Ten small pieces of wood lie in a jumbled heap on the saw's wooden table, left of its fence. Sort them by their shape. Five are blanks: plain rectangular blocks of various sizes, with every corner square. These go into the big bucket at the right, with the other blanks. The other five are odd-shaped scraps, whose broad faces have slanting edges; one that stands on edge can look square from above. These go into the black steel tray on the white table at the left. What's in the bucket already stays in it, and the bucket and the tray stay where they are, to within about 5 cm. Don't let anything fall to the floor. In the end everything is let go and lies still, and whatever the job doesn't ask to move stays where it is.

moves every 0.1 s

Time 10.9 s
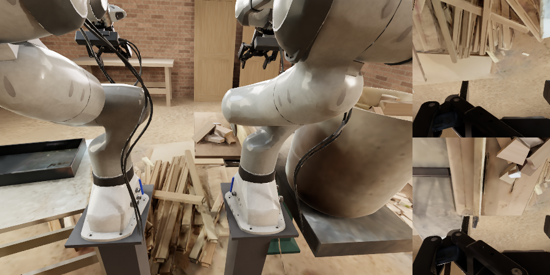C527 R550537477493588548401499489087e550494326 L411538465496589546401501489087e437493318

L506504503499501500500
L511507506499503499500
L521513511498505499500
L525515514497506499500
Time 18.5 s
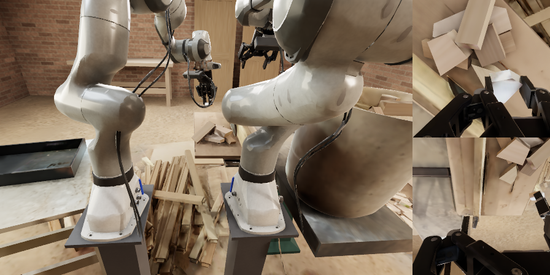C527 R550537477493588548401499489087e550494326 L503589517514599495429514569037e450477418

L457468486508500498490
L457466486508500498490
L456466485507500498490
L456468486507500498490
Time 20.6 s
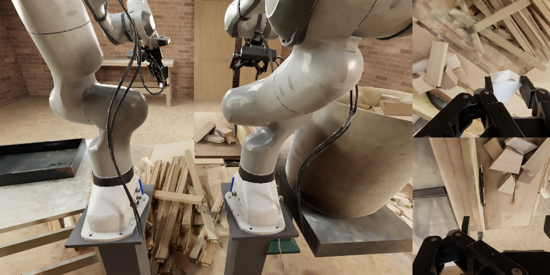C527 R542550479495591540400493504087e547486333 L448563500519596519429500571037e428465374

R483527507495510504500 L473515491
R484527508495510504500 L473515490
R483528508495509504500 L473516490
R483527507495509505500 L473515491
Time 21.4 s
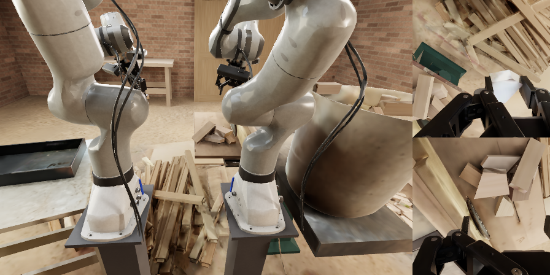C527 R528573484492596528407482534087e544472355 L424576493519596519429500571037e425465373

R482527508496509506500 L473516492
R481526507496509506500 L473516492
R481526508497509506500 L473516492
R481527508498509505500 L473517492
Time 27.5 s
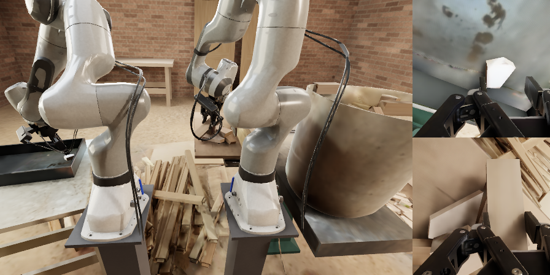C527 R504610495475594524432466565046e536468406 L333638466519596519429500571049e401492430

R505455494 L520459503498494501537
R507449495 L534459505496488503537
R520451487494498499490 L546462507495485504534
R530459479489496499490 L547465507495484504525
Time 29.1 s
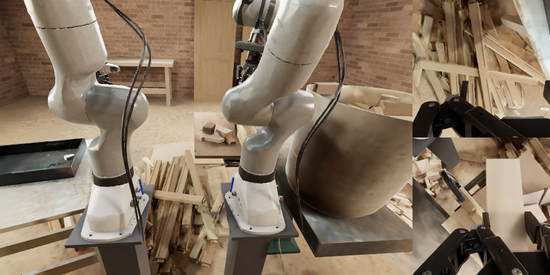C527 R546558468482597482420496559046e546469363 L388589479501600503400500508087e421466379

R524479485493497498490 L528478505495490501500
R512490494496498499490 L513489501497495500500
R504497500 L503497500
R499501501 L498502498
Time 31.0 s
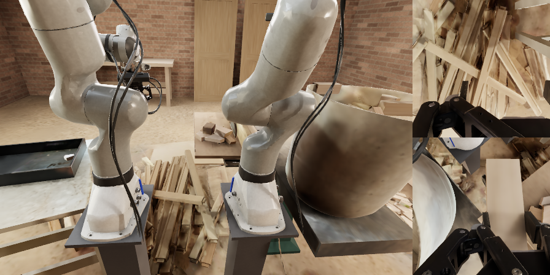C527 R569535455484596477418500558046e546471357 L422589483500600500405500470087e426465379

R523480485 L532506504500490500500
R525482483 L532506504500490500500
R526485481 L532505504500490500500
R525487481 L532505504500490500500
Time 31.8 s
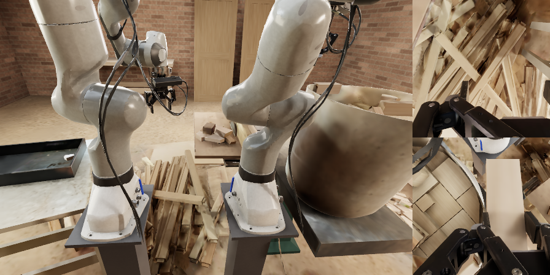C527 R590525440484596477418500558046e546473353 L450593486500600500418500442087e432465387

R526500478 L531505504500490500500
R526500478 L532505505500490500500
R526500478 L532505505500490500500
R526500478 L532505504500491500500
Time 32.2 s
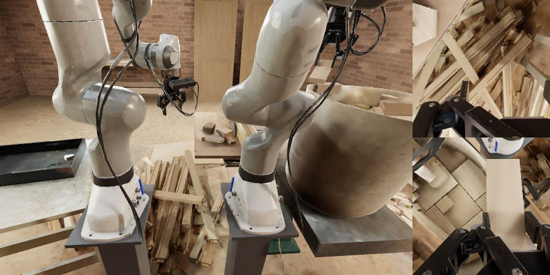C527 R601525431484596477418500558046e546474350 L464596488500600500428500431087e436466392

R526500478 L533504505500491500500
R526499478 L532505505500490500500
R524499479 L532505505500490501500
R523500480 L532505505500490501500
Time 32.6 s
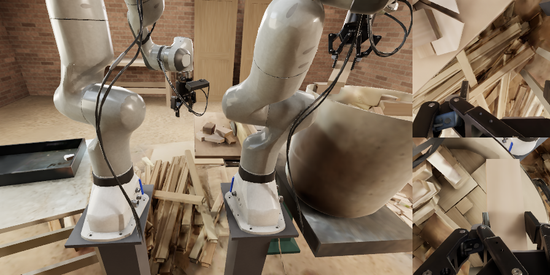C527 R611525422484596477418500558046e546475350 L478598490500600500439500421087e440467397

R513500489 L532505505500490500500
R505500497 L531504505500490500500
L531505505499490500500
L533505504499490501500
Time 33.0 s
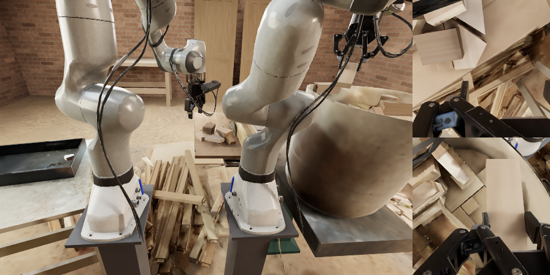C527 R613525421484596477418500557046e547475350 L491600491500600500452500412087e445470403

L532505505500490501500
L532504505500490501500
L531504505500491500500
L531505505500491500500
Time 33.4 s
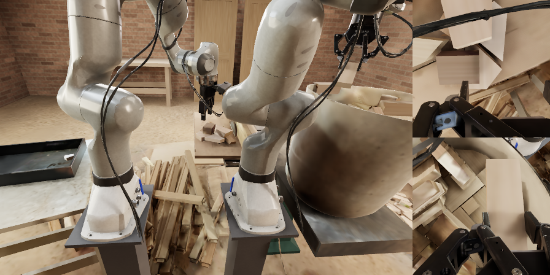C527 R613525421484596477418500558046e547475350 L505602493501600500466500406087e451473409

L531507504500491501500
L531507504500491501500
L518504504500495501500
L513504504500496501500
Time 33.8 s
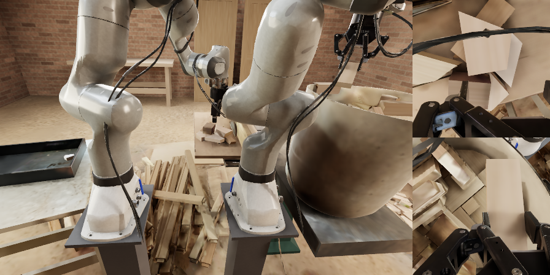C527 R613525420484596477418500558046e547475350 L516604494500600500476500403087e456476414

L513504503500494501500
L518506503500494500500
L513505502499496500500
L507503503500497501500
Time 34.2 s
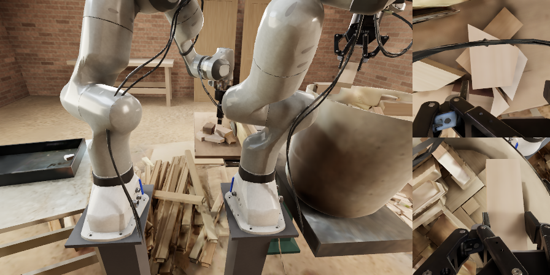C527 R613525420484596477418500558046e547475350 L522606495500600499483500401087e459479416

L507502502500497501500
L508504501500497501500
L506504502500497500500
L504502503
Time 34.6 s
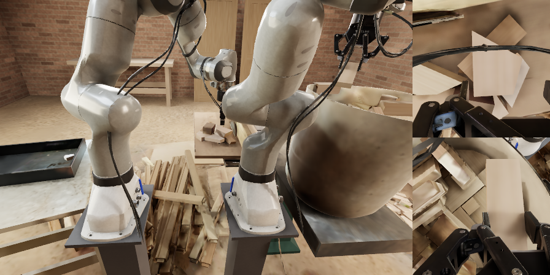C527 R613525420484596477418500558046e547475350 L525608495500600500487500401087e461480417

L506502502500498500500
L507503501500497501500
L504502502
L501500502
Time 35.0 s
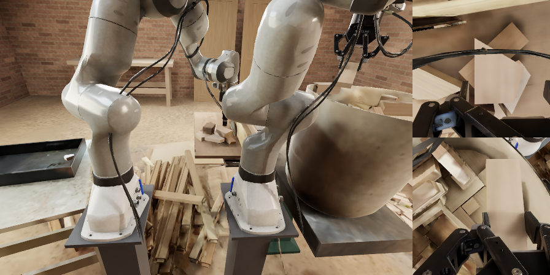C527 R613525420484596477418500558046e547475350 L527609495500600500490500400087e462481418

L498499502
hold
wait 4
R497504498 L500502500
R494508496 L500503500
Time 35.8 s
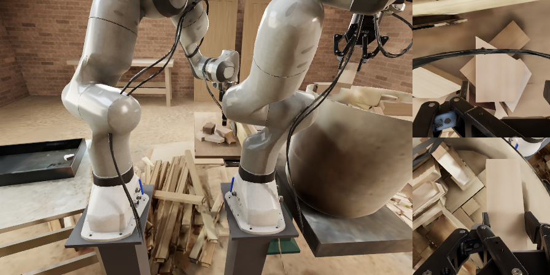C527 R613526420483596476418500558046e546475349 L527609496499600500490500400087e462481418

R490517493 L500506500
R489522492 L500508500
R493529495 L501510500
R497532499 L501511500
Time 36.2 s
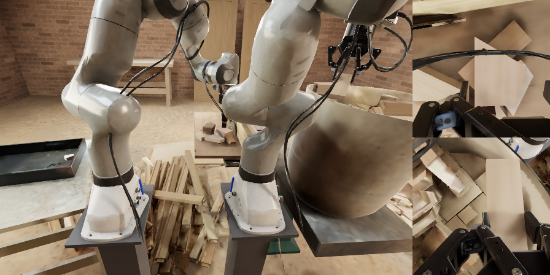C527 R609536418483596476418500558046e544478344 L527612496499600499490499400087e463483419

R500533501 L501512501
R500532500 L500514501
R500532500 L500514501
R500533500 L501513500
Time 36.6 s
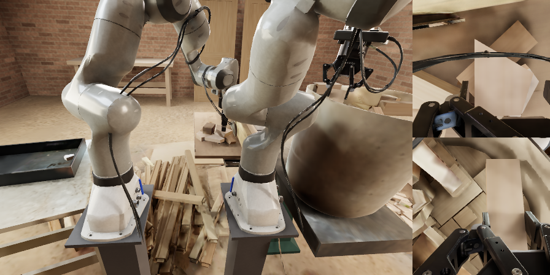C527 R609549418483596476418500557046e544479343 L527617496499600499490499400087e465485421

R500533500 L501510500
R500532500 L500509500
R500532500 L500507501
R500532500 L500507501
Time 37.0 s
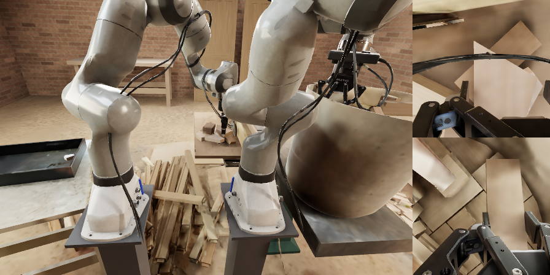C527 R609562418483596476418500557046e545479343 L527621496499600499490499400087e466486423

R500528500 L501506501
R500525501 L501506501
R501518501 L501505501
R501514500 L501505500
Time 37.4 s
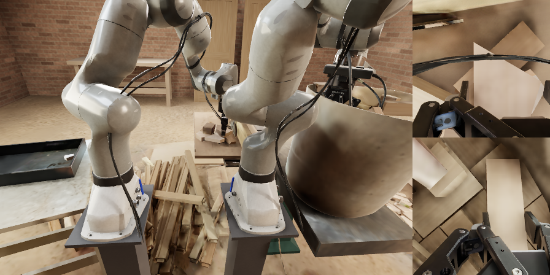C527 R609571418484596476418500557046e546478344 L527623496499600499490499400087e466487423

R500509500 L501504500
R500507500 L501503501
R500505500501500500514 L500502501500500499460
R500503500501500500513 L500502501500500499460
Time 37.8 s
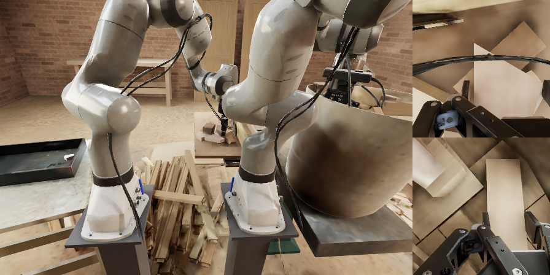C527 R609574418483596477418500557049e546477345 L527623496500600499490499400079e466487424

R500502500501500500513 L501502500500500499460
R500501500500500500507 L501502499500500500460
R499494500 L501494502500500500460
R499488500 L500485504500500500460
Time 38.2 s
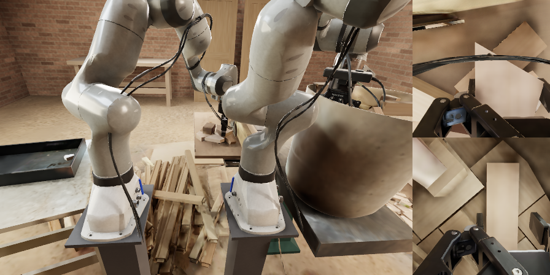C527 R610572418484596477418500557059e546478345 L527622496500600500490500400072e466487423

R499477500 L498471505500500500460
R498472500 L496462502
R498462500 L482458496499504497490
R498455500 L468459490499508495490
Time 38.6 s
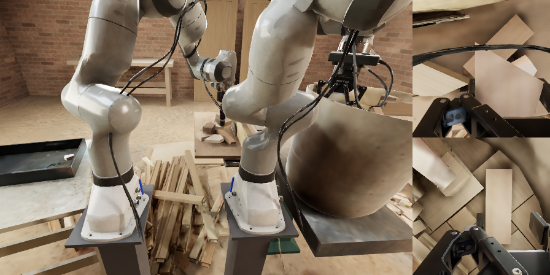C527 R610559418484596477418500558059e544478343 L523607497502600499486500401072e460480417

R497450501 L455462487499510494490
R495450503 L456464486499511494490
R487456512503495498529 L459467485498510493490
R480461519505491497529 L457467487498510493490
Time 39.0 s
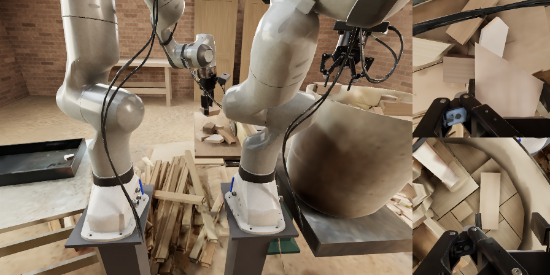C527 R607539421487597479415500553067e543479343 L504592492510599497471500404072e446470403

R478472519505491497525 L463471489498509495490
R482480516505493498515 L471476490498507496490
R484485516505493498505 L477480492498507496490
R487490511503496499500 L482487495499504497490
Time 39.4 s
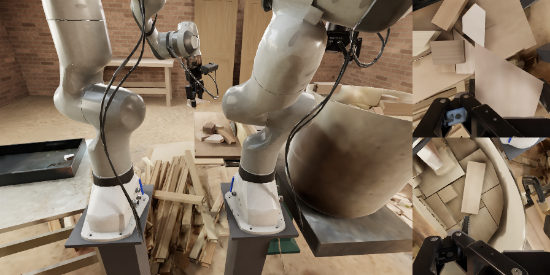C527 R600530428492598484410500543087e544481340 L491582488515599493461500408072e439466393

R490492508502497499500 L481484494499504497490
R491492509502496499500 L480482492499506497490
R489489511503496499500 L472477491498506496490
R491493506502498500500 L479483494499504497490
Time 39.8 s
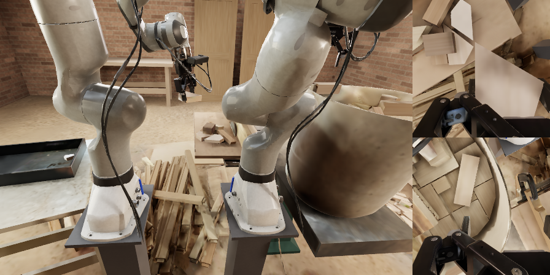C527 R596526432494599487408500539087e544481339 L481574486519598490454500411072e435465386

R497498501 L483486494498505497490
L482486494498506497490
L477481494498505497490
L482483494499504498490
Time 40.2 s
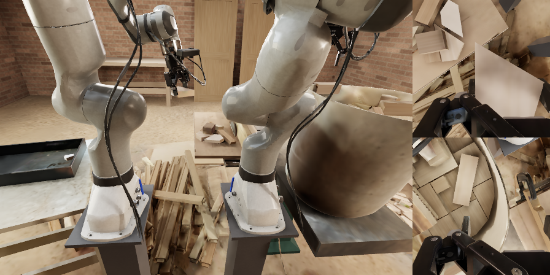C527 R596526432494599487408500539087e544481339 L473568483522597486448500415072e432465382

L492492495499503499490
L493494498500502499490
L491493498500502499490
L491492497499502499490
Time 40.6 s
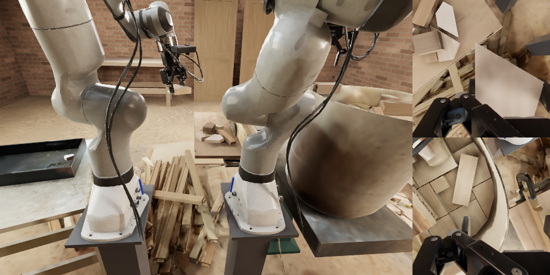C527 R596526432494599487408500539087e544481339 L470565482523596485445500416072e431465380

L493494498
L495495499500502499490
L494495499
L493494498499501499490
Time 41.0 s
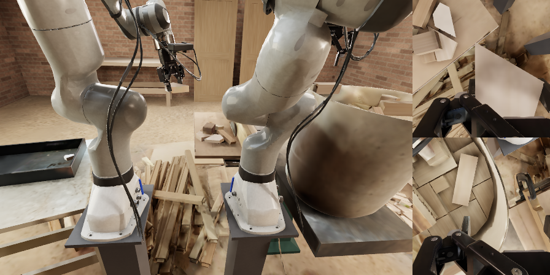C527 R596526432494599487408500539087e544481339 L467563482523596484444500417072e430465379

L494495498499502499490
L498497499
hold
hold
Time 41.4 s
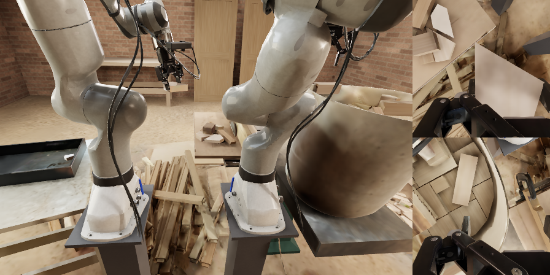C527 R596526432494599487408500539087e544481339 L466562481524596483442500418072e430465378

hold
R495502505 L493503498
R491505511 L486506496
R484509519501499499500 L476511493
R481510523 L472513492
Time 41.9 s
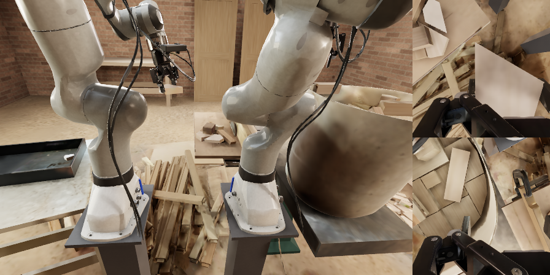C527 R591529438495599488407500538087e544481340 L459565479524596482442499418072e429465377

R479512523 L470515492
R481512523 L470515493
R481513523501500500500 L470515493
R480513523 L470515492
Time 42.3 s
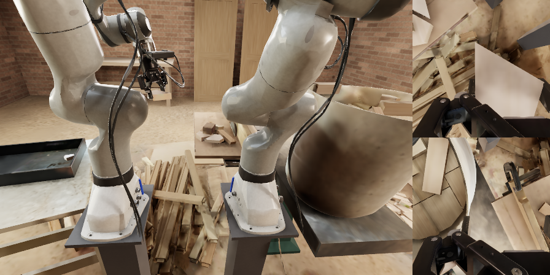C527 R582534447495599489407500538087e545479343 L447572476524596483442499418072e428465375

R479515521501500499500 L470515492
R479516521 L471514492
R479516521501499499500 L471514492
R480516520 L471515492
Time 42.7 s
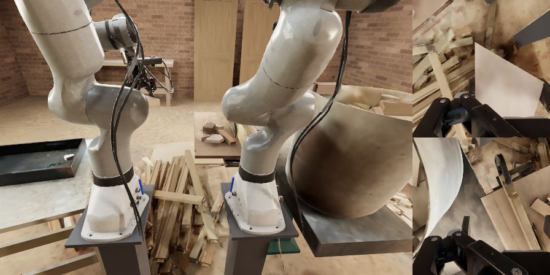C527 R573541456496599490407500537087e546477346 L434578472524596483442499418072e427465374

R480517519 L470515492
R480519519 L470515493
R480519519501500500500 L470515493
R479519518 L471516493
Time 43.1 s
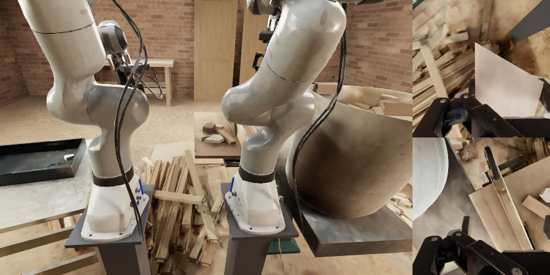C527 R564549463496600491407500537087e546474351 L421584469524596483442500418072e426465375

R479519517501499500500 L470516493
R479520517501499499500 L470515493
R480520518 L470515493
R480520517 L471515493
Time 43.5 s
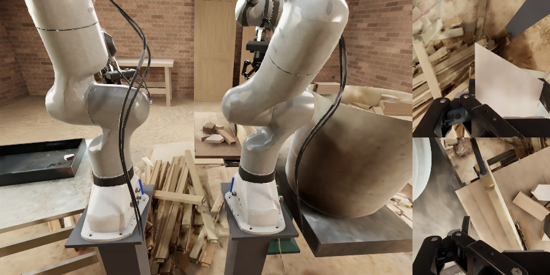C527 R555557470497600493407500536087e547472356 L409591465524596483442500418072e425465378

R480520517501500500500 L470516493
R479520517 L470516493
R479520517 L469516493
R479520518501499500500 L470515493
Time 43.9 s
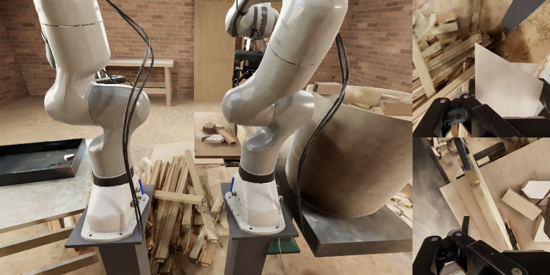C527 R547566477497600494407500536087e547469364 L396597462524596483442500418072e423466383

R479521518 L470515493
R479520517 L470515494
R479520517501500499500 L469515494
R479520518 L470515494
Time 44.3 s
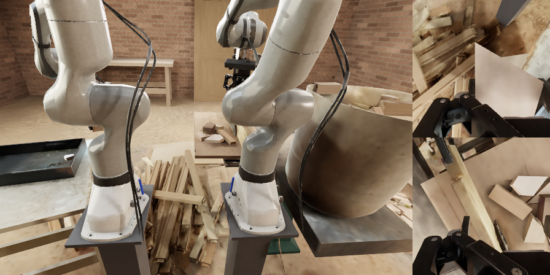C527 R538575484498600495407500536087e546466374 L383603458523596483442499418072e421467391

R478520517 L471515493
R479519518501499500500 L471515494
R480519519 L470515494
R479520517 L470515494
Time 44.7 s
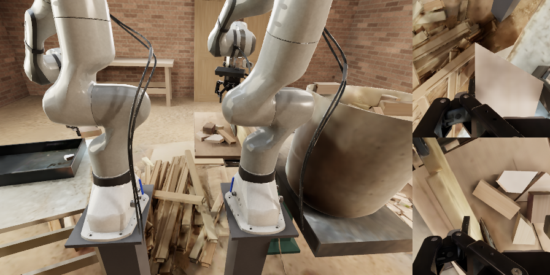C527 R529583490499600497406500535087e544465386 L371610455524596483442499418072e418469400

R478520517 L470515493
R478520518501499499500 L470515494
R479520518 L470515494
R480521518 L470515494
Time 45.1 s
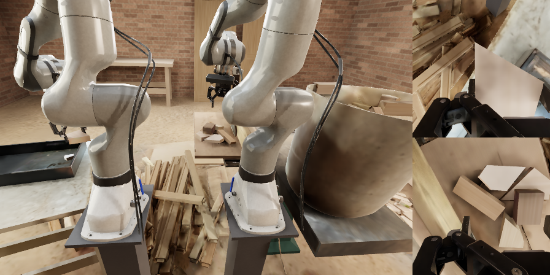C527 R520592497499600498406500534087e542466398 L359616451524596483442499418072e415473409

R481521518501500500500 L470515494
R481521518 L469515494
R481522517501499499500 L470516494
R481521517 L471516494
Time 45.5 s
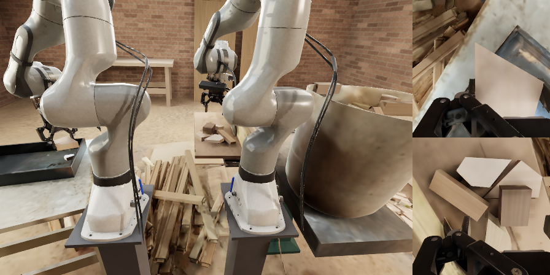C527 R512601504499600499406499534087e539468410 L346622448524596483442499418072e409479417

R488513511 L483509497
R492510508 L485507498
R493508508501500499500 L485507498
R490512509 L481510496
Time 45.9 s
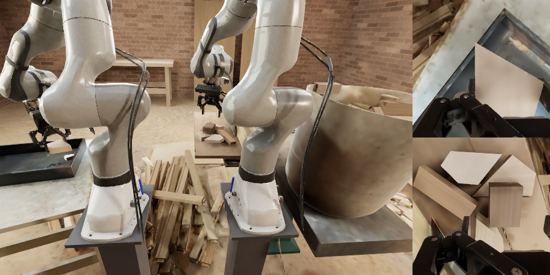C527 R508606507499600500406500534087e537470416 L339626446523596483442499418072e405482421

R493510507 L488507498
R498503504 L493503501
L493503499
L491505497
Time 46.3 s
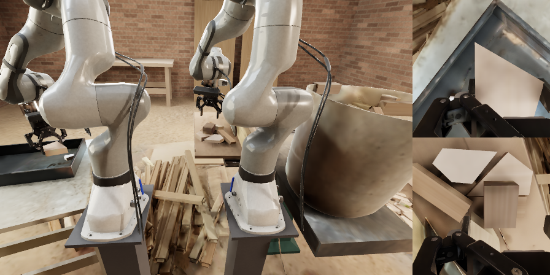C527 R507607508500600500406500534087e537471419 L335628445523596483442499418072e403485423

L492505498
L494503500
L494503500
L493504499
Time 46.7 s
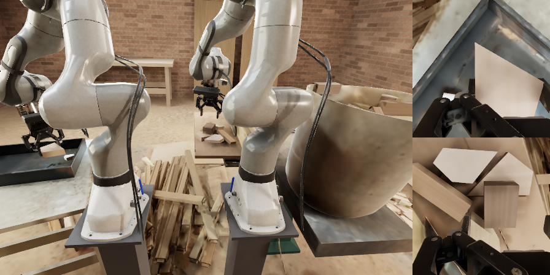C527 R507607508500600500406500534087e537471419 L332629444523596483442499418072e401486424

L495503500
L498501500
hold
hold
hold
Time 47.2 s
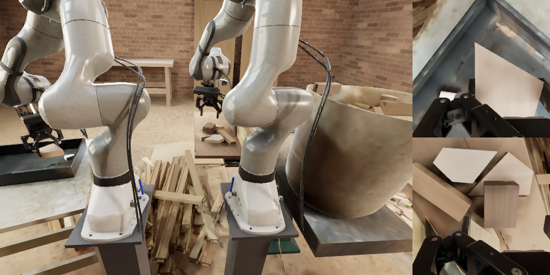C527 R507607508500600500406500534087e537471419 L331630444524596483442500418072e400488425

R500505500500499500487 L500505500
R500509500500499500487 L500511500
R500517501501500500490 L500522500
R500521501 L499528501
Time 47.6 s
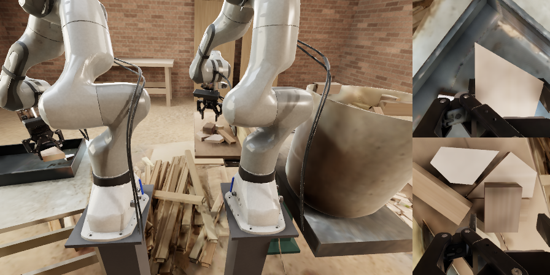C527 R507612508500600500406500534073e536473422 L332635444524596483442500418072e398490427

R500522500 L499528501
R499519500 L498525501
R500513501 L498519501
R500510501 L498515501
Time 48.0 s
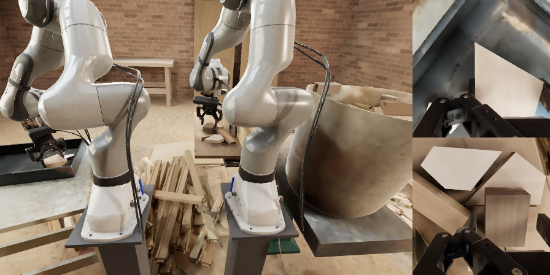C527 R507620508500600500406500534073e535475427 L332645444524596483442500418072e395496430

R500508501 L499510501
R500507500 L499508500
R499504500500500500460 L499505500501500500514
R500501501500500500460 L499504500500500500513
